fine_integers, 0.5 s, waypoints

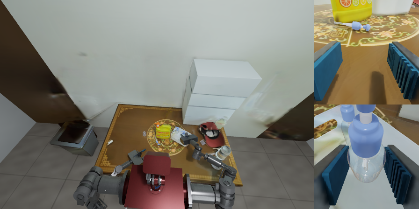R 547 -245 89, 72 26 -64, 35 -94 1, 34. L 356 121 40, 67 -71 -24, -73 -69 0, 48. Camera -114 -7 1245, 68 4 -73, 8 -100 1
54697,-24474,8939,-26784,-4811,-12570,3420,35621,12124,3999,19718,-8487,15463,4768

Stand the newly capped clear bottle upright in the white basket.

54860,-24443,7522,-26836,-4817,-12496,2820,35603,12101,3983,19718,-8487,15464,4776
